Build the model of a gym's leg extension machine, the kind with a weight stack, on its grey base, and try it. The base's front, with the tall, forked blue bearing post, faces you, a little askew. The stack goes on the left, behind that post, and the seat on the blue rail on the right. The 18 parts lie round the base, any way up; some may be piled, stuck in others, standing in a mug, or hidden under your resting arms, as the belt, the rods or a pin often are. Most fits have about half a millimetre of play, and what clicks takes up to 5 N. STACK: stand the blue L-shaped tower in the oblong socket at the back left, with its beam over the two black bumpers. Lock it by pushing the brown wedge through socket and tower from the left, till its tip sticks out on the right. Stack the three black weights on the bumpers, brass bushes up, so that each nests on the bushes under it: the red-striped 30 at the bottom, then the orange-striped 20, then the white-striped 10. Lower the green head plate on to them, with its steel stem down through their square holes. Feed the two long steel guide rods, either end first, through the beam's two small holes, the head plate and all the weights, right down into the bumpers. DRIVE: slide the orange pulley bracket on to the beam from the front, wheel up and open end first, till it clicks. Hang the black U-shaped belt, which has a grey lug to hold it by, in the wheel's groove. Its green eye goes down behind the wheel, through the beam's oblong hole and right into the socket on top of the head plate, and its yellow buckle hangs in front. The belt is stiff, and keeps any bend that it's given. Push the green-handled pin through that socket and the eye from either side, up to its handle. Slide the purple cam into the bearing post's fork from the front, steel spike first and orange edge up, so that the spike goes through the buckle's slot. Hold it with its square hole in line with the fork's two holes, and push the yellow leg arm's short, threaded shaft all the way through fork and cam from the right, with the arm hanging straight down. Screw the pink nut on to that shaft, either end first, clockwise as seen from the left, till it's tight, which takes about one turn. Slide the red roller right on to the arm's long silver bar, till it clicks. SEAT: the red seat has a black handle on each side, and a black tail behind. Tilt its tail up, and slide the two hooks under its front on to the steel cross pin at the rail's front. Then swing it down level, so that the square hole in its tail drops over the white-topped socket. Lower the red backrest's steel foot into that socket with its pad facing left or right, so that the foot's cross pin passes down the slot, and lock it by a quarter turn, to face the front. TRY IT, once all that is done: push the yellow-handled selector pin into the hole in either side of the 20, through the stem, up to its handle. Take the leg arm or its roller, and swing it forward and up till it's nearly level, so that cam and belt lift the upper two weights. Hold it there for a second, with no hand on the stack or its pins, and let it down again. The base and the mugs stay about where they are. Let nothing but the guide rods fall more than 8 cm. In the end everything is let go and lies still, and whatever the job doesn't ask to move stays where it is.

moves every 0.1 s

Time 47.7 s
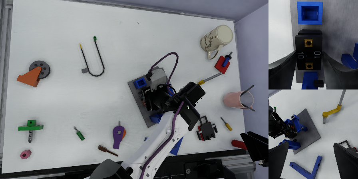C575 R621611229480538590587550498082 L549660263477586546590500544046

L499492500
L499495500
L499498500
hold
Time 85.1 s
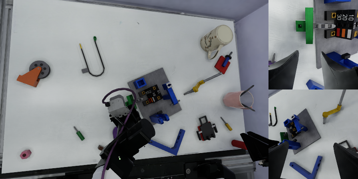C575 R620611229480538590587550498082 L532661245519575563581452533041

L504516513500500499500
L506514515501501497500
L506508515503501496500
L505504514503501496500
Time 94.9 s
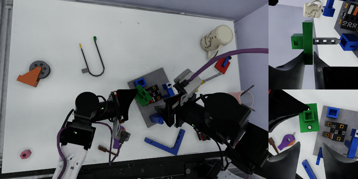C575 R545618253450573547579517559039 L531634262597515519489597477014

R492488502505500500500 L502488492511509497490
R493486503505500501500 L501489493510508497490
R493485503505500501500 L501490493509508497490
R493486503505500501500 L501490493509508497490
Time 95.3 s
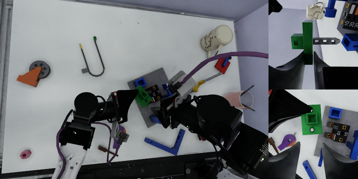C575 R542619252450573547579515560039 L531633261597514518489598482014

R492487503505500501500 L501490493509508497490
R493487502504500501500 L501491493509508497490
R496486504504500502500 L501492493507507497490
R499484505504501502500 L501493494506507498490
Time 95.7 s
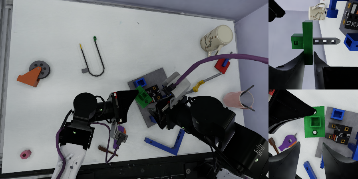C575 R540620252450573546578514561039 L531632261598513517489598486014

R501484504504501502500 L501493494505506498490
R501484504504501502500 L501493495505506498490
R501484504504501502500 L501493496503505498490
R501486504504501502500 L501494497503504498490
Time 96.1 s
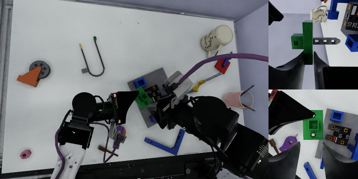C575 R540618253450572548578514561039 L531632260598512513490599489014

R502491502 L501495498502503499490
R502495501 L501496500
R502495500 L501497501
R502495500 L500498502
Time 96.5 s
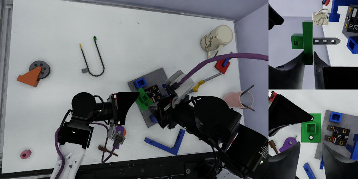C575 R540617253450571549578513561039 L531631259599511511490599491014

R501495499 L500498503
R501496499 L500498502
R501496499 L500498503
R501497499 L500498502
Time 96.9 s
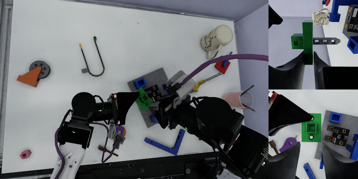C575 R540616253449571550578513561039 L531630259599511511490599492014

L500499502
hold
R500503501
R500503500
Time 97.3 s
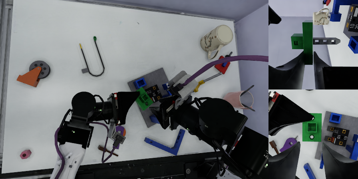C575 R540615253449570550578514561039 L531630259599511511490599492014

R500503500
R500503500
R500503500
R500503500
R500503500
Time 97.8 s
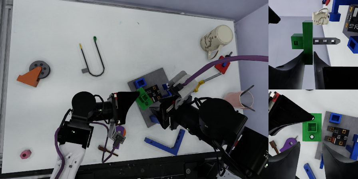C575 R540615253449570550578514561039 L531630259599511511490599491014

R497508505
R493513509
R490517512
R488521512499500498500
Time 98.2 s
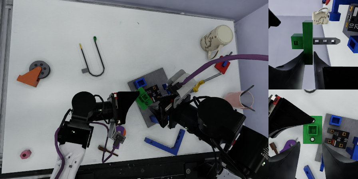C575 R538616254448569551578514561039 L531630259599511512490599491014

R490522511498500497500
R491519509
R493515509
R493512508
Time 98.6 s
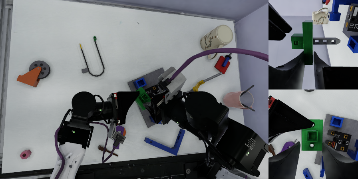C575 R536621256450571550578513561039 L531630259599511512490599491014

R494509508
R494510508
R493511508
R494510507
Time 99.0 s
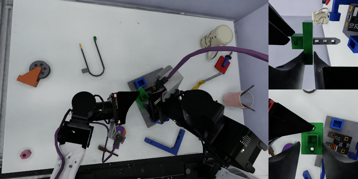C575 R535622258449571550578513561039 L531630259599511512490599491014

R496509506
R497506505
R497505504
R498505504
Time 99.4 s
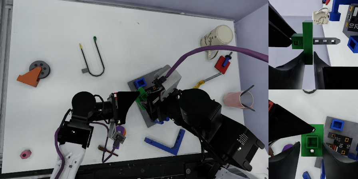C575 R535623258449571550578513561039 L531630259599511512490599491014

R498505504
R498505503
R499502503
R500498502
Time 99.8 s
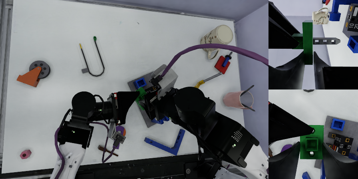C575 R534625258450572549578513561039 L531630259599511512490599491014

R500496502
R500496501
R500498501
hold
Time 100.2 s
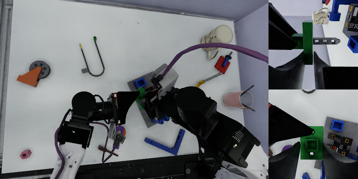C575 R534624259450571549578513561039 L531630259599511512490599491014

hold
hold
R500499500500500501460
R500500499500500501460
R500499499500500501474
